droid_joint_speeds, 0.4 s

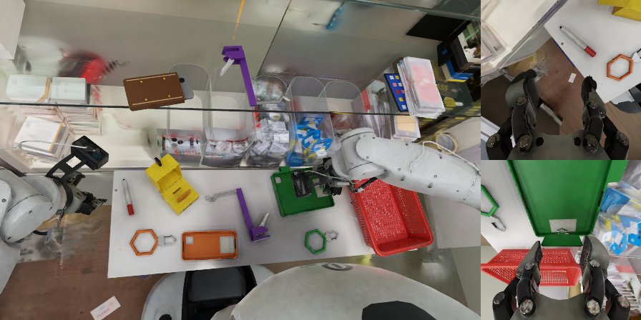R joints -1 -41 -20 -105 -31 -32 70, 358 -242 94, 2 -12 -99, 99 12 1, 58. L joints 108 -31 -101 -112 34 -25 -62, 324 384 126, 29 -23 -93, -62 -79 0, 62. Camera 139 197 855, 34 -23 -91, -7 -97 22

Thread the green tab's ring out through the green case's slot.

[0.02, 0.03, -0.04, -0.01, -0.05, -0.08, -0.02, 0.54, 0.00, 0.00, 0.00, 0.00, 0.00, 0.00, 0.00, 0.48]
